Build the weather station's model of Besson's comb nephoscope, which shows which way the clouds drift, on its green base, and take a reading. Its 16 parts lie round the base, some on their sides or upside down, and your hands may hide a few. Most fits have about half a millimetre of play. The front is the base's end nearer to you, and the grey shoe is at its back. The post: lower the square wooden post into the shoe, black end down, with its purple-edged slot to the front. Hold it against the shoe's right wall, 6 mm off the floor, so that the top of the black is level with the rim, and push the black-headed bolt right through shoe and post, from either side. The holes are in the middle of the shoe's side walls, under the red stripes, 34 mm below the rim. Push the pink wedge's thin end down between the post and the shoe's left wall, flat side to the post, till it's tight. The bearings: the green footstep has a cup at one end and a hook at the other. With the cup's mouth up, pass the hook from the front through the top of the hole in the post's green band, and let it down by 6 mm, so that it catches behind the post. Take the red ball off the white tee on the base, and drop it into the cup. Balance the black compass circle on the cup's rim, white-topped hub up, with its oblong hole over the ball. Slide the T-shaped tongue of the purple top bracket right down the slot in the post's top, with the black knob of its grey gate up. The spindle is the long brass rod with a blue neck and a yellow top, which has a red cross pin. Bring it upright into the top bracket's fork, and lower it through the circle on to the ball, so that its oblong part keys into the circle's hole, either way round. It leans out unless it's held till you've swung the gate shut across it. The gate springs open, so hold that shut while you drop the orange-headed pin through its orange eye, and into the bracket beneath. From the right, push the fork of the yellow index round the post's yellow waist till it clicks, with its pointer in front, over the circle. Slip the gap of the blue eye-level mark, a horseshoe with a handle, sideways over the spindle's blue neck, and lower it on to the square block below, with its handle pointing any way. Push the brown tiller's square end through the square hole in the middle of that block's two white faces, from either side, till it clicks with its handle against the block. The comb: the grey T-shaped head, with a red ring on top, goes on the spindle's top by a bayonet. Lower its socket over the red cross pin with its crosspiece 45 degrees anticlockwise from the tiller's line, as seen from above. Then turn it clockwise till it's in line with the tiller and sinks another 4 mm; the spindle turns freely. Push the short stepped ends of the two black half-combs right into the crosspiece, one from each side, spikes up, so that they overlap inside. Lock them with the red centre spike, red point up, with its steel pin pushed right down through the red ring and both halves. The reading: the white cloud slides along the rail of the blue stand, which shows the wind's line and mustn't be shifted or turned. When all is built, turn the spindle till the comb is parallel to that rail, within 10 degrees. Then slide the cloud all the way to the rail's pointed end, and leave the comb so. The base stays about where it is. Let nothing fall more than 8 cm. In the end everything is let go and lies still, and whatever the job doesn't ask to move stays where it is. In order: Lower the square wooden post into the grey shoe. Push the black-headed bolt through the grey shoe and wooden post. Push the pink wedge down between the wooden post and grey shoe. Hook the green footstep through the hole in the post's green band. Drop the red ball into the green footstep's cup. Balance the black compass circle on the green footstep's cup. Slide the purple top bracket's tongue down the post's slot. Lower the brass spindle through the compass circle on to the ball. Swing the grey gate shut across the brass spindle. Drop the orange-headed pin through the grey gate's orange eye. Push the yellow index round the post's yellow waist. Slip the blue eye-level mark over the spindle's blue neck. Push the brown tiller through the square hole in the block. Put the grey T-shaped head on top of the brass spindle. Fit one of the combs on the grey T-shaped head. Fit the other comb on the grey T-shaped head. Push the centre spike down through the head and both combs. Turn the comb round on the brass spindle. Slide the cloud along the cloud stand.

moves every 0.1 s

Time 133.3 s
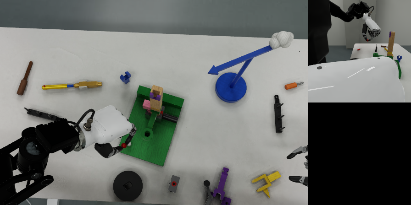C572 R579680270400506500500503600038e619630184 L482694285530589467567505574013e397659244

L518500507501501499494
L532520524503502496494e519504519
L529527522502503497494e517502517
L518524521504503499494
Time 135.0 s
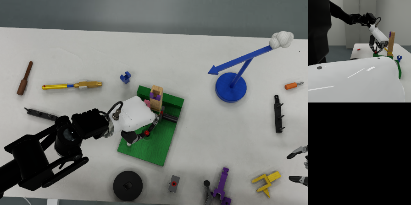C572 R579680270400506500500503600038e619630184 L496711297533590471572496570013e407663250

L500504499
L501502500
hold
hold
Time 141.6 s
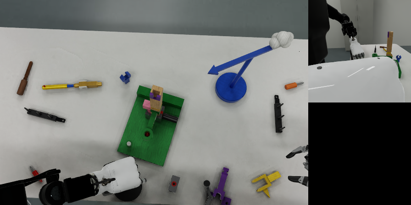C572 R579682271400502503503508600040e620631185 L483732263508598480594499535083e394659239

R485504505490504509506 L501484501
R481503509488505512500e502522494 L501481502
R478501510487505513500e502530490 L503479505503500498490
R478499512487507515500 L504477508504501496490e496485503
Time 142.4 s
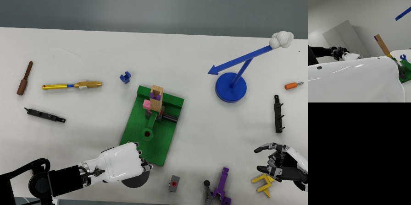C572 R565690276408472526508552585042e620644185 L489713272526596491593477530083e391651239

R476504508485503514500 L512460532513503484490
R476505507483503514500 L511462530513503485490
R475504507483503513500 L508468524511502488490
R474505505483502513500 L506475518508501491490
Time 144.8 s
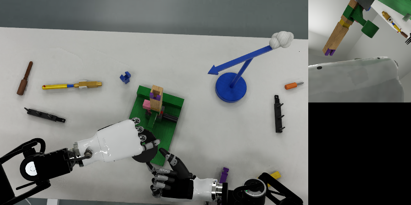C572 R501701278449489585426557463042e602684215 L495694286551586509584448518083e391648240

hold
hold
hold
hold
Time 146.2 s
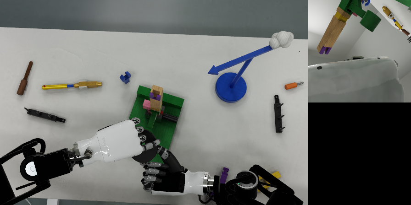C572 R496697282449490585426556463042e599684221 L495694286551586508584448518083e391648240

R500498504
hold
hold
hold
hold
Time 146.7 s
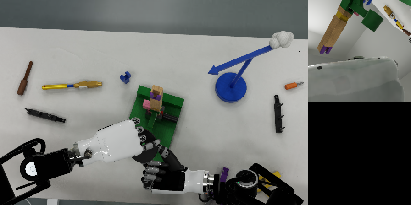C572 R496697282449489585427557463042e599684222 L495694286551586508584448518083e391648240

R500500500500501500460
R500500500500501500460
R500500499500500501474
R500500500500500501474
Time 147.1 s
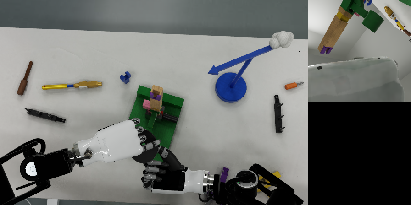C572 R496697282449489585426557464031e599684221 L495694286551586508584449518083e391648240

R500500500500500500474
hold
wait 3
L500500500500500500518
L500500500500500500518
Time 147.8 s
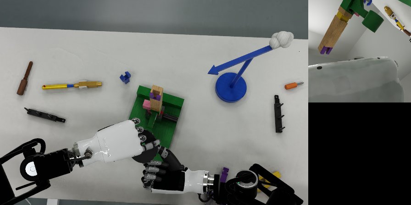C572 R496697282449489586426557464031e599684221 L495694286551586508584449518085e391648240

L500500500500500500513
L500500500500500500505
hold
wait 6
R499501498503500497490 L497495499
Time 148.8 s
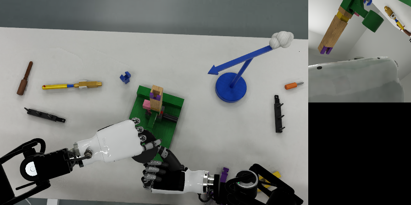C572 R496697282449489585427558464031e599684222 L495694286551586508584448518089e391647240

R499503497507500494490 L495491499
R499504496512498490490 L492487498
R499504496515498488490 L491484497
R499500497518498488490 L484488499500499503500
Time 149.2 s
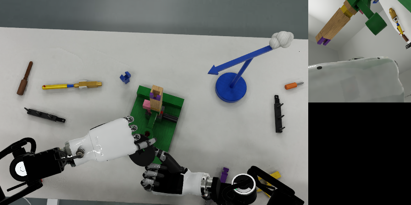C572 R495700280445482582438574475031e601682223 L491688286550586508584449519090e388643237

R499499497519497487490 L477492500500498505500
R498497500520497488490e504487512 L463496502501496508500
R498496501520497489490 L452500504501495510500
R498493502521498490490 L443498504500492510500
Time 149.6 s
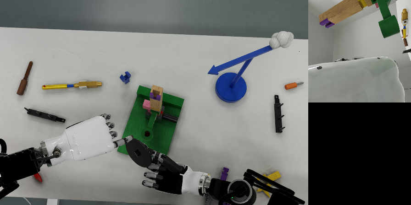C572 R495699280437470572454589497031e602678227 L474687287540591512588459524090e383634228

R497494502521497490490 L440493504500489509500
R497494502520497490490 L452493500500490506500
R497493503521498490490 L466494498500492503500
R497493503521497490490 L472494496500493502500
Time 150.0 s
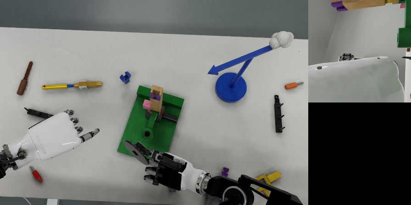C572 R494697281429461558469592523031e602675231 L456684289531593518587464535090e381624215

R497493504520497490490 L472494496500493501500
R498493505521498490490 L471494494499493500500
R497494504521498490490 L470493493499492499500
R498495505520498490490e497486514 L481496496500494500500
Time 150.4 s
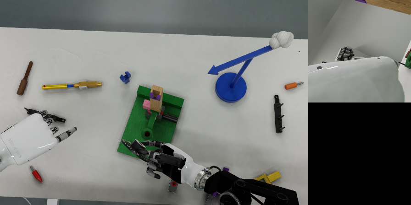C572 R493696283420458544482585549031e601671235 L445680288530593521582464544090e382618207

R497494505520497490490e497485515 L494501497
R498493507522498490490 L500502498
R499496506521499489490 L500501499
R499498505520498489490
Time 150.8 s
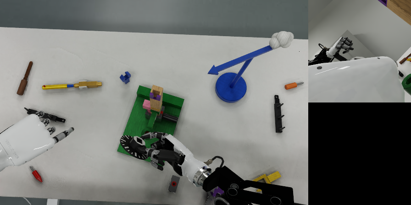C572 R493695286412462529494568573031e600666240 L444680287529593521582464545090e382617206

R499497506520498489490
R501499508520499488490
R500500508520499488490
R501501509519500488490
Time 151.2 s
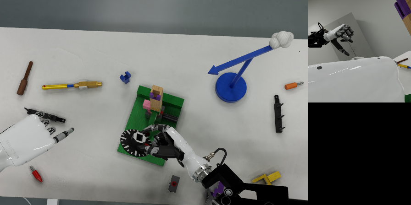C572 R493693289405472517503543590031e598664243 L444680287529593521582464545090e382617206

R502504508518500487490e500534479
R506516506516502486490e499530481
R506517505515502486490
R506513506516501486490
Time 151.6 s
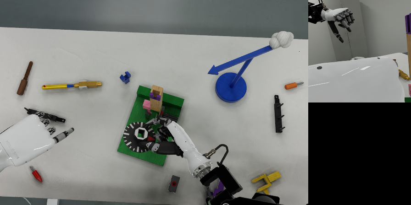C572 R496696292401490512511516598031e597673237 L444681287529593521582464545090e382617206

R506512507516501486490
R505512507513501488490e497509495
R504512505511501490490
R504510503508501492490
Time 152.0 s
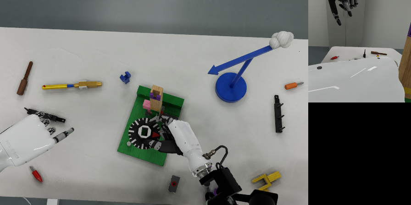C572 R498700294401506513513494599031e596676236 L444681287529593521582464545090e382617206

R502507502505500494490
R501509502503500497490e498514488
R501511503e498520482
R501515497
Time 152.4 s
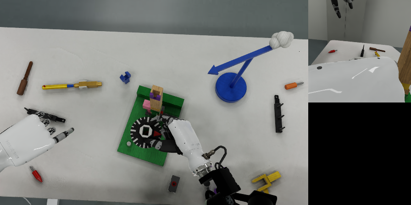C572 R498703295401509513512489599031e596679233 L444681287529593521582464545090e382617206

R500506499
hold
hold
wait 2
R500503500
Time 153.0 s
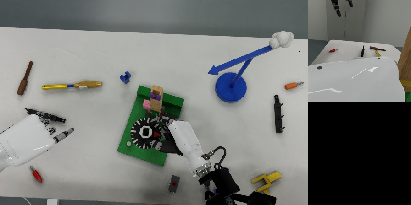C572 R498704295401509513512490599031e595681232 L444681287529593521582464545090e382617206

R500507501499501501490
R500507501e497513487
R500506500e497515484
R500509497
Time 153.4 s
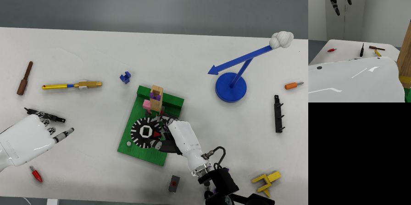C572 R498706296401509514513490599031e594684228 L444681287529593521582464545090e382617206

R500506498
hold
Re498506492
Re498506492
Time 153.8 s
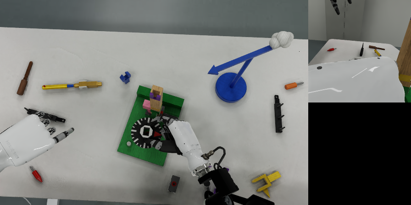C572 R498707296401508514513490599031e594686227 L444681287529593521582464545090e382617206

R500503498
hold
hold
hold
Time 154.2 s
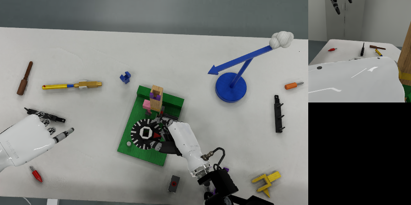C572 R498707295401508514513491599031e594686226 L444681287529593521582464545090e382617206

hold
hold
R500500500500500500523
R500500500500500500523
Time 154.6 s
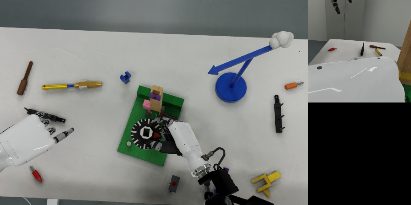C572 R499707295401509514513491599035e594686226 L444681287529593521582464545090e382617206

R500500500500500500517
R500500500500500500505
hold
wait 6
R504497499
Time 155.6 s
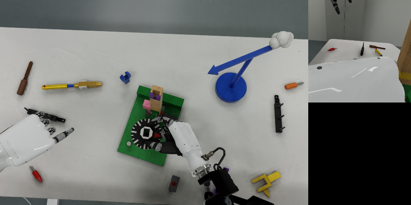C572 R499707295401508514513491599041e594686225 L444681287529593521582464545090e382617206

R509494498
R514493498
R517493498e511501482
R517494498501498497500e511500483
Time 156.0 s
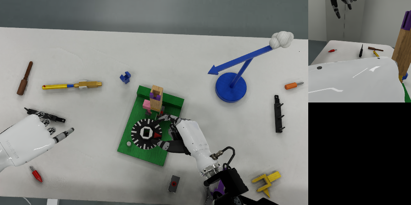C572 R504703295401509513512489599041e598685222 L444681287529593521582464545090e382617206

R514500494500496495500
R514498498504494490500
R514497500507491487500
R515497499509489485500
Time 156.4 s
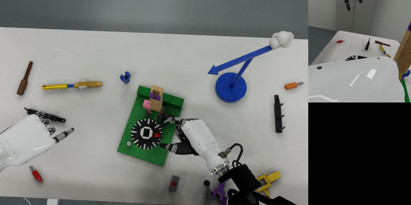C572 R508702293403523503499483599041e604679222 L444681287529593521582464545090e382617206

R516498498510488483500
R516498496510487483500
R516499496510487483500
R517501494510487483500
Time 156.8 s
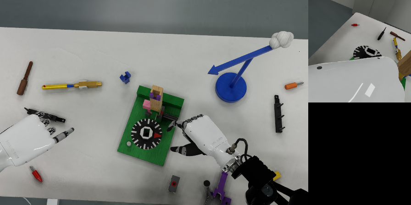C572 R513702290412547489474474593041e610668224 L444681287529593521582464545090e382617206

R517501492510486484500
R518503491509486484500
R519505491509487483500
R521507490509487483500
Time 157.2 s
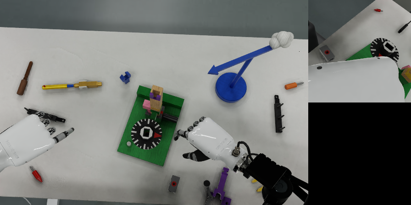C572 R519704286427566480452472583041e614660224 L444681287529593521582464545090e382617206

R522508489508487484500
R524511489507487483500
R525512488507486483500
R527513488507486483500
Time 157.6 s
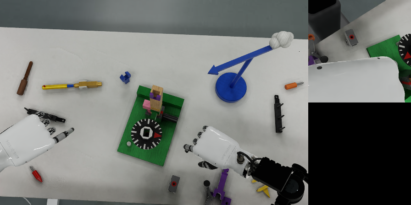C572 R527709279451583474429479568041e616652223 L444681287529593521582464545090e382617206

R529514489506487483500
R530515489506487483500
R530516489506487482500
R530517488505488483500
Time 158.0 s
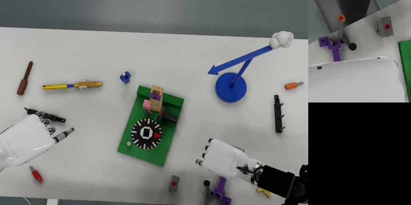C572 R539717273481595474414496550041e618647221 L444681287529593521582464545090e382617206

R530517488505487485500
R525514490504490488500
R519510493503493491500
R510504496501496495500
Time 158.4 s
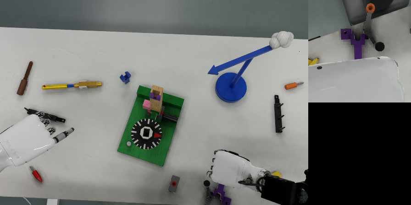C572 R549724268503598478407511536041e619644219 L444681287529593521582464545090e382617206

R503500500e499494502
Re499495503
R500497504
R500498501
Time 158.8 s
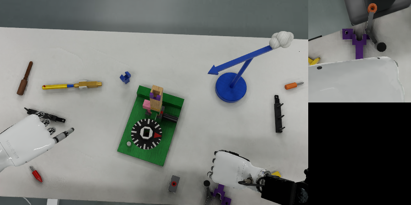C572 R549724268504597478407512535041e619643220 L444681287529593521582464545090e382617206

hold
hold
hold
R500506500501500500483
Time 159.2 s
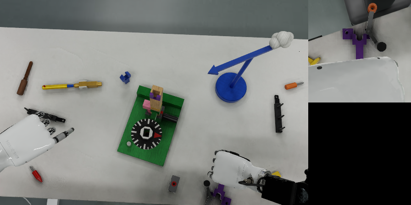C572 R549724268504598479407512536040e619643220 L444681287529593521582464545090e382617206

R501512499501500500483
R501514498500500500493
R500513498
R499511498e497499508
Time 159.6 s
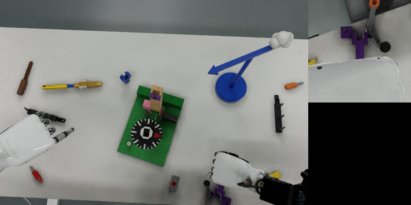C572 R550730267504598479407512536031e618645220 L444681287529593521582464545090e382617206

R499510498e497496509
R498504505
R499505502
R500504500
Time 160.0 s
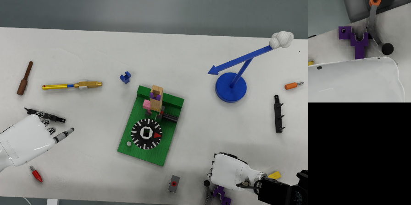C572 R550732268504598479407512536031e617644222 L444681287529593521582464545090e382617206

R500502499
hold
hold
R499501499500500500472
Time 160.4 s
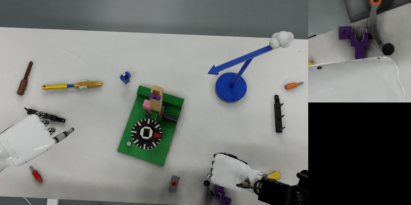C572 R550732268504598479407512536023e617644222 L444681287529593521582464545090e382617206

R499501499500500500472
R499501499500499500490
R500501499500499500490
R500500499500500500490
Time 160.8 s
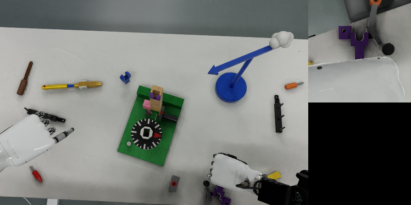C572 R550732268504598480407511535015e617645223 L444681287529593521582464545090e382617206

hold
hold
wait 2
R500495500
R500489501
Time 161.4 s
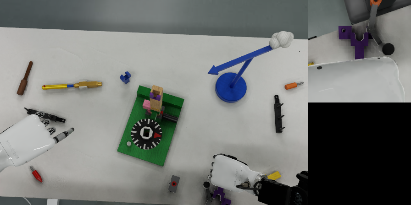C572 R550732267504598479407512535015e618644222 L444681287529593521582464545090e382617206

R500483503
R499480504
R498476507e499482501
R497473510e498481503
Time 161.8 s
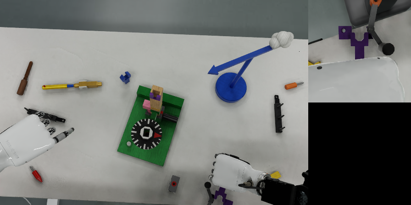C572 R549724267504597477407512536015e618639222 L444681287529593521582464545090e382617206

R492460522504500499490
R488453524504500499490
R483448527505500500490
R482446529504500499490
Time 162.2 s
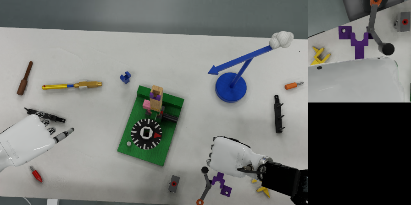C572 R545706276505598480408512537015e616632224 L444681287529593521582464545090e382617206

R477446529504500500490
R473446530505500500490
R468450528503499501490
R463452528503498502490
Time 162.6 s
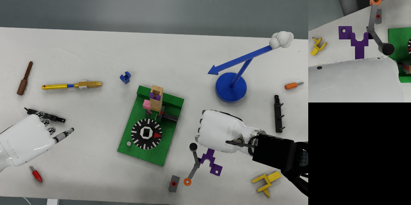C572 R537688286504598482409511539015e611627232 L444681287529593521582464545090e382617206

R458456527502498503490
R454459525501497504490
R449465523500496504490
R445470522500496505490
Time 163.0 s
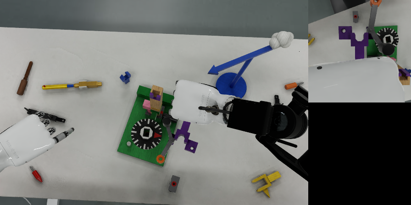C572 R520672297500598483407507537015e599623245 L444681287529593521582464545090e382617206

R449481520500496504490
R455491518499496503490e459492520
R466500513499496502490e468494513
R473501510501497502490
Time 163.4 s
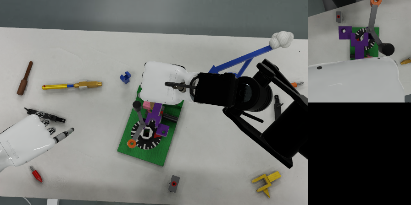C572 R504668306496598481406503533015e584621254 L444681287529593521582464545090e382617206

R484506506
R491510503
R497506501
R498501500
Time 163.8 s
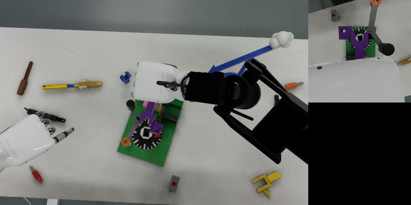C572 R500671307496598481405502532015e581623256 L444681287529593521582464545090e382617206

R498498500
R498498500
R498498500
R498498500
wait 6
R501502501
R502504501501500499490
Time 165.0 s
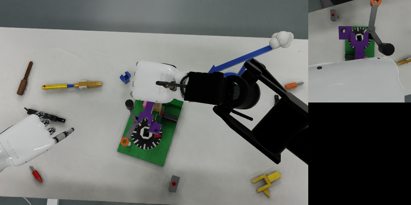C572 R499671308495598482405501532015e581623256 L444681287529593521582464545090e382617206

R502505501
R501505500
R501506500
R501508500
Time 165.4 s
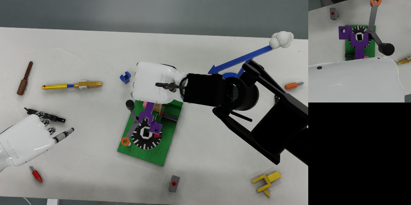C572 R500672308496598483405502532015e581623256 L444681287529593521582464545091e382617206

R501508500
R501508499e499496499
R501506499e499495499
hold
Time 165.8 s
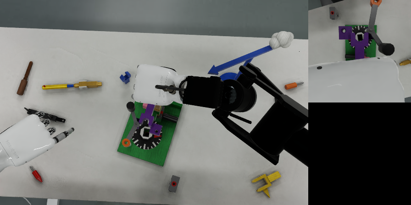C572 R500675308496598482405502532015e580623256 L444681287529593521582464545091e382617206

hold
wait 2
R500505500
R500511500
R500512500
